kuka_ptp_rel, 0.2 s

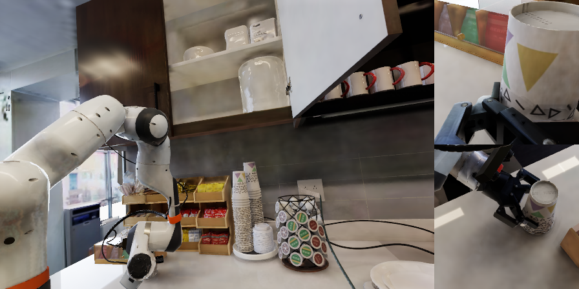R joints -1 46 19 -135 136 120 -12, 434 329 52, 45 83 -34, 88 -47 0, 78. Camera -14 -610 449, 71 69 9, 70 -71 -10

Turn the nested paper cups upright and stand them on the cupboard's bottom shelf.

PTP_REL {A1 -0.12, A2 -4.31, A3 0.92, A4 -2.20, A5 0.46, A6 0.89, A7 2.05}
GRIP(77.9)
